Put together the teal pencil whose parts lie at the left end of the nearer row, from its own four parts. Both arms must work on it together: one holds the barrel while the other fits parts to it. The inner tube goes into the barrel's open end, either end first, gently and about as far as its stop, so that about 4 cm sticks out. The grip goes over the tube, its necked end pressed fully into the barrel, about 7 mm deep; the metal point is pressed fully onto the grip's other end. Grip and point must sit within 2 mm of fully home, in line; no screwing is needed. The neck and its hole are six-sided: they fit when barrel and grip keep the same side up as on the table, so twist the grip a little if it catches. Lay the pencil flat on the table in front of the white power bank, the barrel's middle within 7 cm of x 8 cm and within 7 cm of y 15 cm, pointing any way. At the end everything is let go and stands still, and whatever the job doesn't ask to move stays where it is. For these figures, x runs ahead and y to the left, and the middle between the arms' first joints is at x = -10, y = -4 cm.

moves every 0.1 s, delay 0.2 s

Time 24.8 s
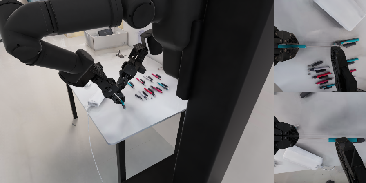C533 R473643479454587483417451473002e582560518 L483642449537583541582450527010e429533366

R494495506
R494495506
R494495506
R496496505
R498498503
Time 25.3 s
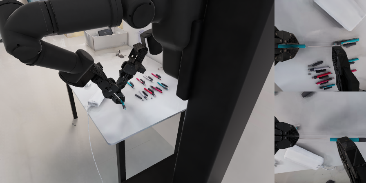C533 R473642480453587484417450473002e582560518 L483642449537583541582450527010e429533366

R499499502
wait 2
R501500499
R502500496
R503501494
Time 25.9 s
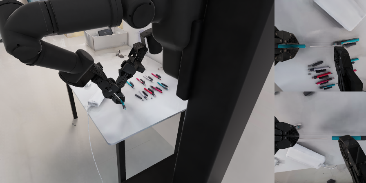C533 R472641481452587484418450474002e582560518 L483642449537583541582450527010e429533366

R504502493
R505503494
R505503494
R505503495
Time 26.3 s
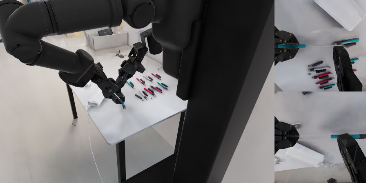C533 R472641480452586485418449474002e582560518 L483642449537583541582450527010e429533366

R504503495
R504503495
R504503495
R504502494
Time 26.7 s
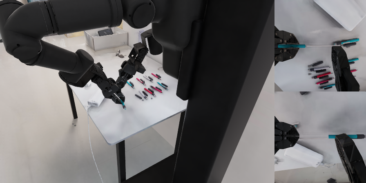C533 R472641479452586485418449474002e583561517 L483642449537583541582450527010e429533366

R504502494
R504503496
R504503497
R504503497
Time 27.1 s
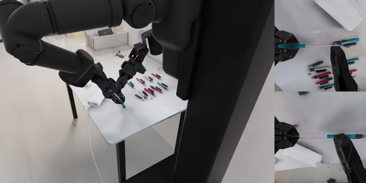C533 R472641478452586485418449474002e583561517 L483642449537583541582450527010e429533366

R504503497
R503503497
R503502497
R502501498
R502501498
R501501498
R501501498
R501501498
R501501498
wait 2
R499500502
R498500505
R497500507
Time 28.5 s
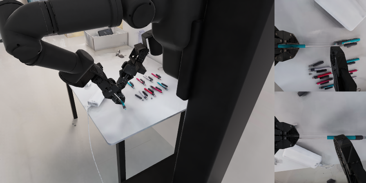C533 R473641478452586485418450474002e583561517 L483642449537583541582450527010e429533366

R495498512
R495497514
R494497516
R494497516
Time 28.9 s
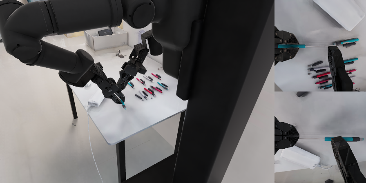C533 R474642477453587483418450473002e583561517 L483642450537583541582450527010e429533366

R494497514
R495497510
R495496509
R495496508
